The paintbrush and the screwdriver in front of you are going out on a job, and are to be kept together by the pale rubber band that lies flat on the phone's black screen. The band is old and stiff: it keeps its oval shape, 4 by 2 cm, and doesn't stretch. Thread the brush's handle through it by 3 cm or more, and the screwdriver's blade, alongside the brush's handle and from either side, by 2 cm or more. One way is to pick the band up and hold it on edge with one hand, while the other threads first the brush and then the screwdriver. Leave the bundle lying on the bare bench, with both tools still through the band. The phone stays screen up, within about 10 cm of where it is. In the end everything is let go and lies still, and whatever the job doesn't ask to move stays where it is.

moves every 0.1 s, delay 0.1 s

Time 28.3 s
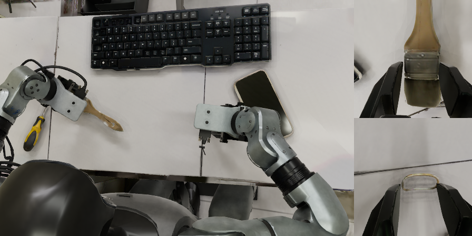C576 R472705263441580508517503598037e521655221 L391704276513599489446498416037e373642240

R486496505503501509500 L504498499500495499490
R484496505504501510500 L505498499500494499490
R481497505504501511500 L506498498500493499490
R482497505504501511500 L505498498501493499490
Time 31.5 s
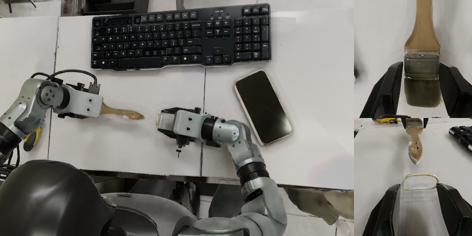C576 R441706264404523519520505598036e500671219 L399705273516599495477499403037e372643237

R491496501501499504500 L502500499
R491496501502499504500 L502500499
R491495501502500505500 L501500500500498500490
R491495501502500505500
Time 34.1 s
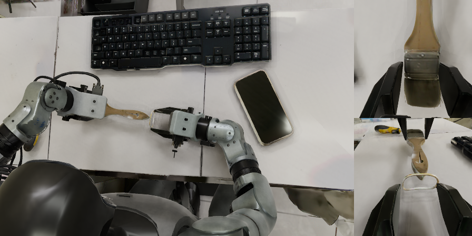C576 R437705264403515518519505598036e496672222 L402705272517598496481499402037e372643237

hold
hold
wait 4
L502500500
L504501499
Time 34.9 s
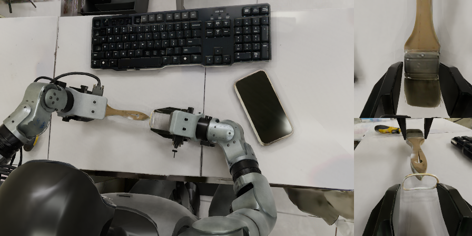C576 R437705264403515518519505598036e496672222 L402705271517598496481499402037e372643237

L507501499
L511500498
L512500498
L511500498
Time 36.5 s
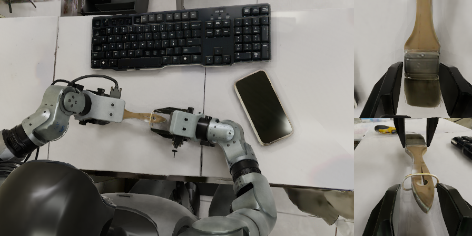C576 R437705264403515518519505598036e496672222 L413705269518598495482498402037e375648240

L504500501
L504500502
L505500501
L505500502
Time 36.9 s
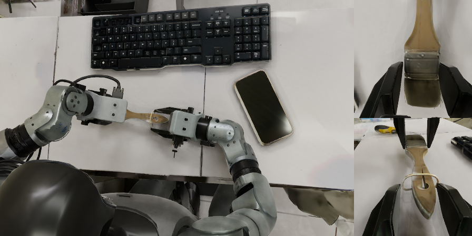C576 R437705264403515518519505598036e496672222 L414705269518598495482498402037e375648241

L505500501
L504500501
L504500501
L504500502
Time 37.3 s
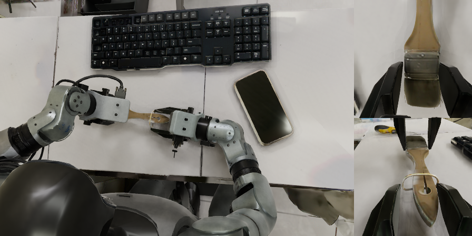C576 R437705264403515518519505598036e496672222 L415705269518598495482498402037e376649242

L503500502
hold
hold
hold
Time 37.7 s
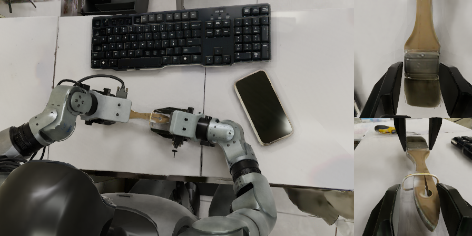C576 R437705264403515518519505598036e496672222 L416705269517598495482498402037e377649242

hold
hold
hold
hold
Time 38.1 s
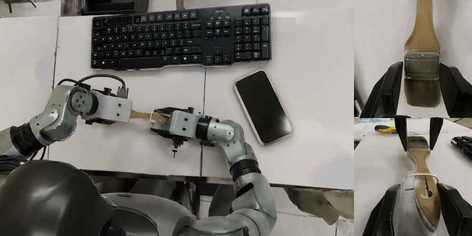C576 R437705264403515518519505598036e496672222 L416705270517598496481499402037e377649242

L500501500500501498490
L500503500499500496490
L500504500498500494490
L500504500498499494490
L500503501499499494490
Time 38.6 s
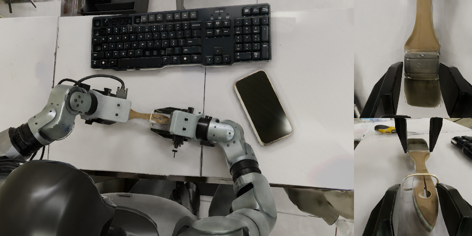C576 R437705264403515518519505598036e496672222 L416706269521598494480499402037e376650241

L500503500499499495490
L500503500499499495490
L501503500499499494490
L501503500498499494490
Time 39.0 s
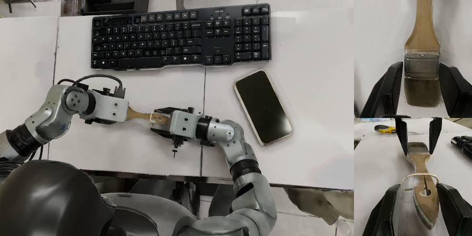C576 R437705265403515518519505598036e496672222 L416707270526596494480499402037e376650240

L501503500498499494490
L501503500499499495490
L501503499499499494490
L501503499499499495490
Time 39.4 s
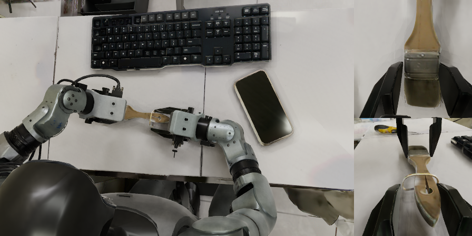C576 R437705265403516518519505598036e496672222 L416708270531595493480499402037e375650239

L501501499498500496490
hold
hold
hold
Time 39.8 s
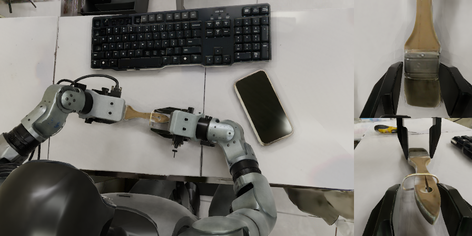C576 R437705265403516518519505598036e496672222 L416709270534594493480500402037e375650238

hold
L501501500
L501502500499499497490
L501502499500499498521
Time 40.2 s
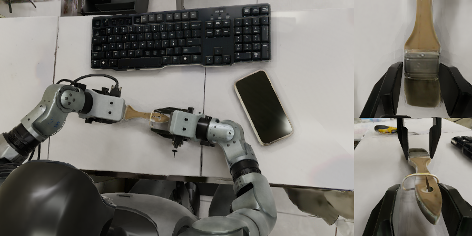C576 R437705265403515518519505598036e496672222 L416709270535593492480499402037e375650238

L500501499500500498521
L501500500500500499514
hold
hold
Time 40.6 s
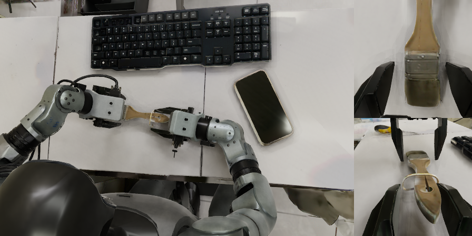C576 R437705265403515518519505598036e496672222 L417709270537592492480499402056e375651238

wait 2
L498494500
L496489500500498500500
L496484500501498499500
L497483500501498498500
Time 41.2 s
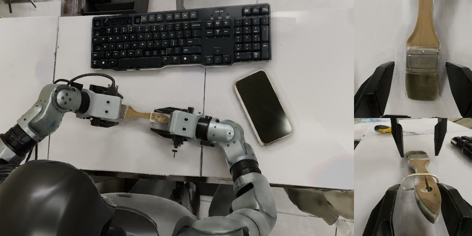C576 R437705265403515518519505598036e496672222 L416707270537593493482500402056e374649237

L498484501501498498500
L494488500501495497500
L490492498501492496500
L487493498502491495500
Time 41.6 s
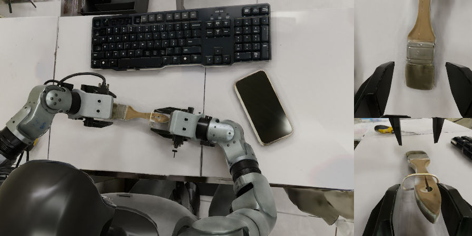C576 R437705265403515518519505598036e496672222 L413703270539592495488500401056e372646235

L489491500504491494500
L489492500504491494500
L489492500504491494500
L489493501504491493500
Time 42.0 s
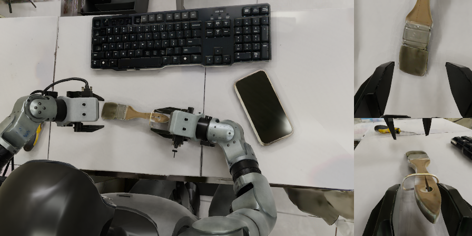C576 R437705265403515518519505598036e496672222 L407701268544590502500502400056e369640229

L487493501504490494500
L487494502505490494500
L487494502505490494500e497488489
L487494502505490494500e498490490
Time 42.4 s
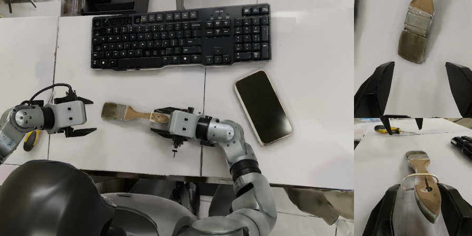C576 R437705265403515518519505598036e496672222 L402701266548587511513505401056e367635225

L486493504505490494500
L491493507504494496500
L491494505504494496500
L488497501503492496500
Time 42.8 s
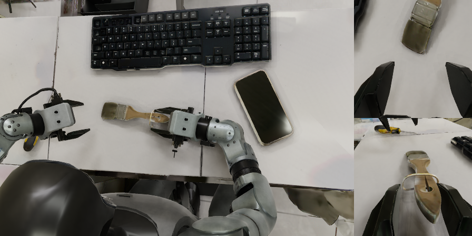C576 R437705265403515518519505598036e496672222 L398699266551584519524507403056e367631222

L484497499503490496500
L485495502505490495500
L484495502505490495500
L484495503505490494500
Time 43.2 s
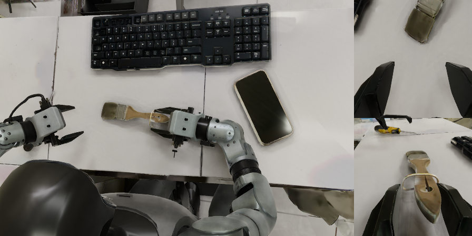C576 R437705265403515518519505598036e496672222 L393699264552581527535508407056e367628220

L484496503504490495500
L483497501504490495500
L489499499502493497500
L488499499502493497500
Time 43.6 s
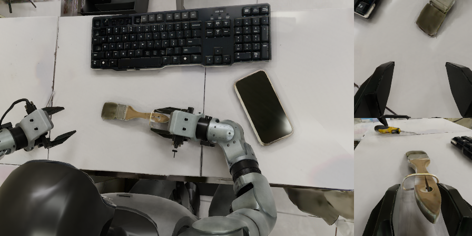C576 R437705265403515518519505598036e496672222 L388698265553576536546510412056e366628218

L486499497502492496500
L482500497502490496500
L482500496502490496500
L488500497501493497500
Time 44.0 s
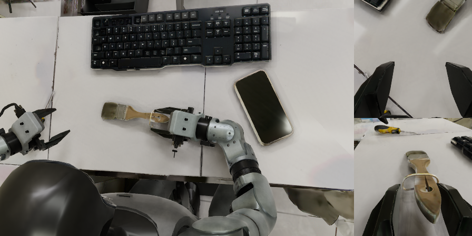C576 R437705265403515518519505598036e496672222 L383698265553572544555510417056e366630215

L487501496501493497500
L485501495501492497500
L481502494501490496500
L481501495501490496500
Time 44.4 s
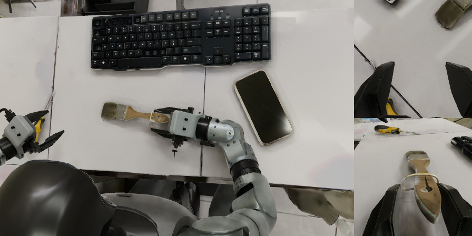C576 R437705265403515518519505598036e496672222 L379698264551569551563510423056e367632212

L487502496501493497500
L488502495501493497500
L486503494501492496500
L482503493501490496500
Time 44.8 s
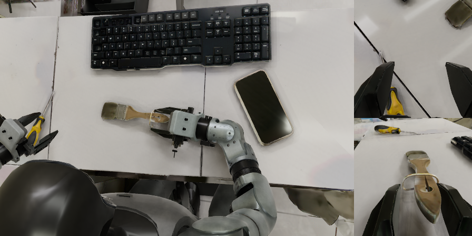C576 R437705265403515518519505598036e496672222 L375697263549565558571509430056e367635209

L482503493500490496500
L487503494500493498500
L488503495500494498500
L488503495500494497500
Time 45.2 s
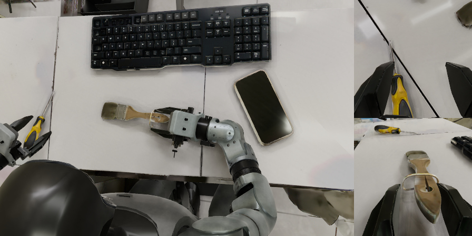C576 R437705265403515518519505598036e496672222 L370698262546561564578507438056e368638206

L487504494500493497500
L487504493500493497500
L489504493500494498500
L489503494499494498500
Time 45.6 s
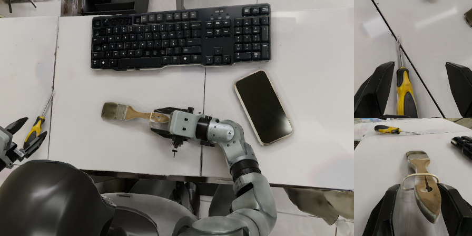C576 R437705265403515518519505598036e496672222 L366698262543558569583505444056e369641205

L491503494499495498500
L491504495499495498500
L492505496499495499500
L492505496499496499500
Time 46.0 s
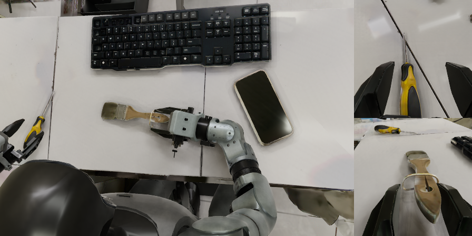C576 R437705265403515518519505598036e496672222 L364698262541556572586503449056e369643204

L493506495499496499500
L494506494498496499500
L495505494498497499500
L495505494498497499500
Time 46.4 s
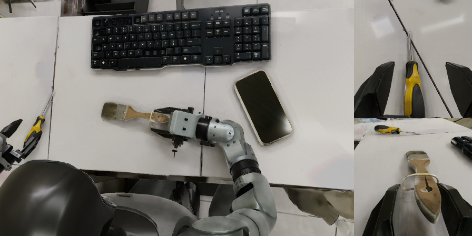C576 R437705265403515518519505598036e496672222 L362699262539555574588502452056e370644204

L494505494499497499500
L494506494498497499500
L494505495498497499500
L495505495498497499500
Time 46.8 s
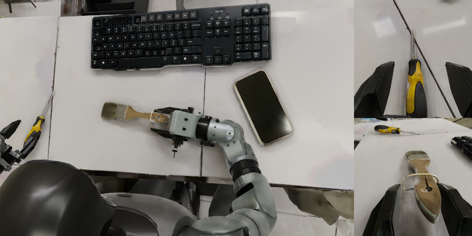C576 R437705265403515518519505598036e496672222 L361700262537553576589502455056e370646204

L495505494499497499500
L495505494499497499500
L495505495499497499500
L496504495498497499500
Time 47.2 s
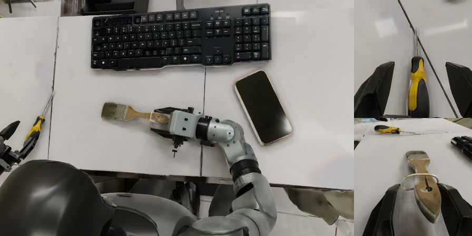C576 R437705265403515518519505598036e496672222 L360700262536552577591500458056e371647204

L497504495
L498504495
L498504495
L498503495
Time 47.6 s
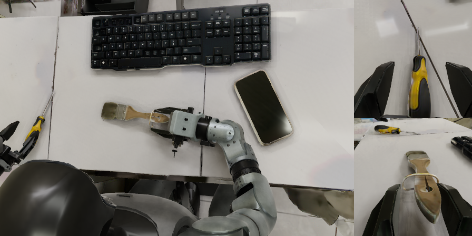C576 R437705265403515518519505598036e496672222 L359701262535552578592499460056e371647204

L499503495
L499503496
L500502497
hold
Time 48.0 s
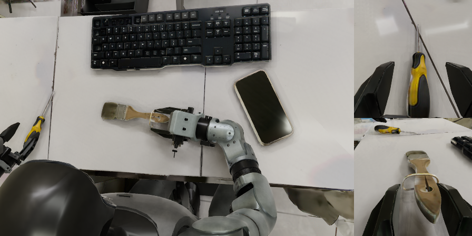C576 R437705265403515518519505598036e496672222 L359701261534553577592499460056e371647204

hold
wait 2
L500503501500501500493
L501506502501501500493
L501508502
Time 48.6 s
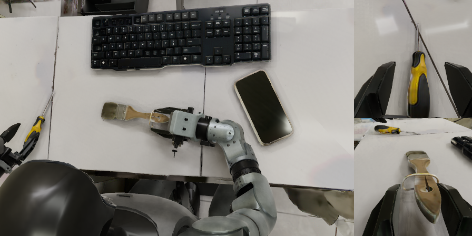C576 R437705265403515518519505598036e496672222 L359702261534553578592499460052e371648204

L502509500
L502509500
L502508500
L502508500
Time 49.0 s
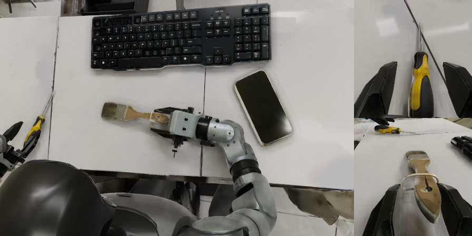C576 R437705265403515518519505598036e496672222 L359704262534552578592499461050e372651206

L502507500
L502505500
L502505499
L503505500
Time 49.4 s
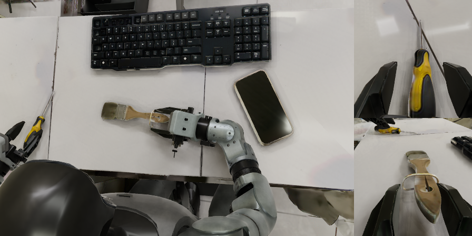C576 R437705265403515518519505598036e496672222 L359706262534552578592499461050e373653207

L503505500
L503505500
L503505500
L502505501
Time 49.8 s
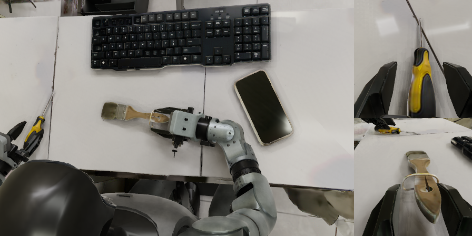C576 R437705265403515518519505598036e496672222 L359707262534552578592499461050e373654208

L502506500
L502506500
L503506500
L503505500
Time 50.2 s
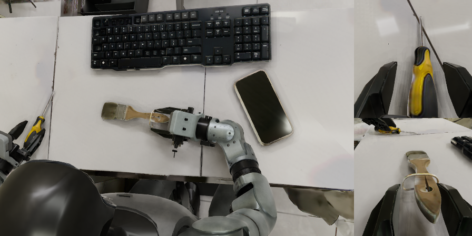C576 R437705265403515518519505598036e496672222 L359708263534552578592499461050e374655209

L503505500
L502504500499502500462
L502503500499502500462
L502502499499501500477
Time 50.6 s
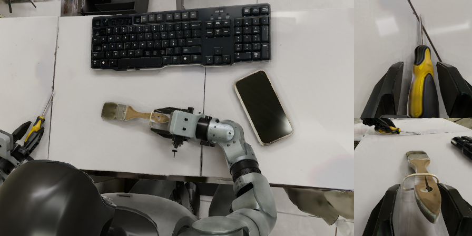C576 R437705265403515518519505598036e496672222 L359709263534552578592499460030e374656210

L503502499499501500488
L503502499499501500488
L503502499499501500488
L502502499
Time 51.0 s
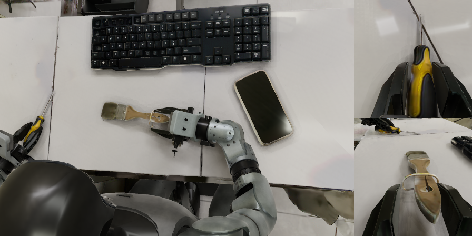C576 R437705265403515518519505598036e496672222 L359709263534552578592499460025e374656210

L502502499
L501502499
L501502499
L501501499
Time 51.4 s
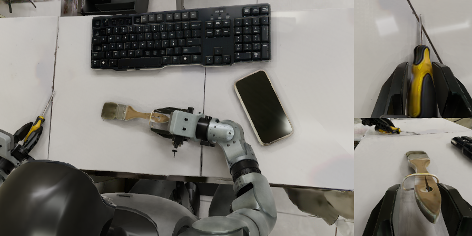C576 R437705265403515518519505598036e496672222 L359709263534552578592500460025e374656210

L501501499
hold
L501495499
L501489499
L501483501
L498480507503499500490
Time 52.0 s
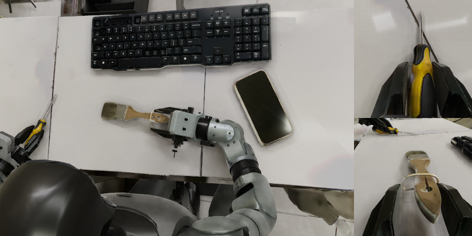C576 R437705265403515518519505598036e496672222 L361709260536556574591497458025e373654208

L500477511505503500490
L504478510505508501490
L506477508505511501490
L504481506504509501490
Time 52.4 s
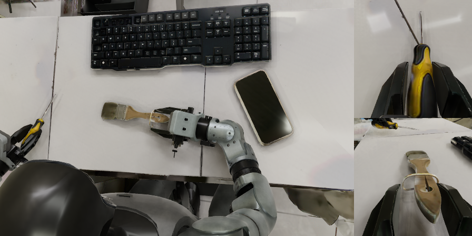C576 R437705265403515518519505598036e496672222 L362704261541556572588497452025e371649207

L507483507504510501490
L510485507504511501490
L513486507504512501490
L512488506504511501490
